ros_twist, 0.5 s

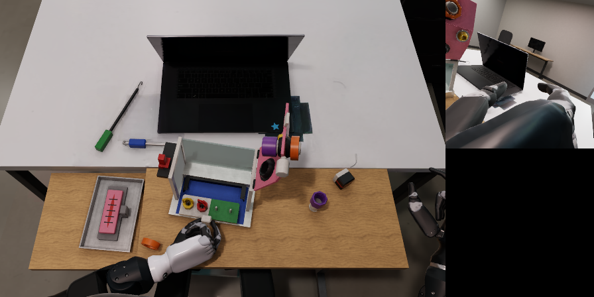R 443 -370 230, 78 63 6, 57 -74 34, 40, tips 10 89 164, 11 149 178, -5 101 117, -19 108 113, -38 117 110. L 377 43 44, 93 -10 -35, -10 -99 1, 21, tips 11 104 158, 11 152 161, 26 112 111, 34 109 111, 57 108 108. Camera 133 -19 880, 47 4 -88, 9 -100 0

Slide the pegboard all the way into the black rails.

right_twist: {linear: {x: 0.000, y: 0.000, z: 0.000}, angular: {x: 0.00, y: 0.00, z: 0.00}}
right_gripper: {position: 0.046}
right_thumb: {thumb_x: 0.000, thumb_y: 0.000, thumb_z: 0.000}
right_index: {index_x: 0.000, index_y: 0.000, index_z: 0.000}
right_middle: {middle_x: 0.000, middle_y: 0.000, middle_z: 0.000}
right_ring: {ring_x: 0.000, ring_y: 0.000, ring_z: 0.000}
right_little: {little_x: 0.000, little_y: 0.000, little_z: 0.000}
left_twist: {linear: {x: 0.023, y: -0.005, z: -0.013}, angular: {x: -0.02, y: 0.02, z: 0.01}}
left_gripper: {position: 0.000}
left_thumb: {thumb_x: 0.000, thumb_y: 0.000, thumb_z: 0.000}
left_index: {index_x: 0.000, index_y: 0.000, index_z: 0.000}
left_middle: {middle_x: 0.000, middle_y: 0.000, middle_z: 0.000}
left_ring: {ring_x: 0.000, ring_y: 0.000, ring_z: 0.000}
left_little: {little_x: 0.000, little_y: 0.000, little_z: 0.000}
